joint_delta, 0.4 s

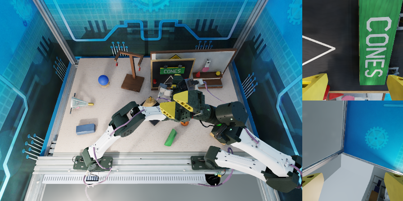R joints 54 44 53 22 -28 98, 85 -57 525, 5 89 46, 15 44 -88, 74. L joints -57 138 96 42 -61 -88, 420 -139 183, 100 1 0, 0 -4 100, 72. Camera -158 -4 961, 50 0 -87, -1 -100 -1

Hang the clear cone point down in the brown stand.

R500500500500500500501 L528284382198487463512
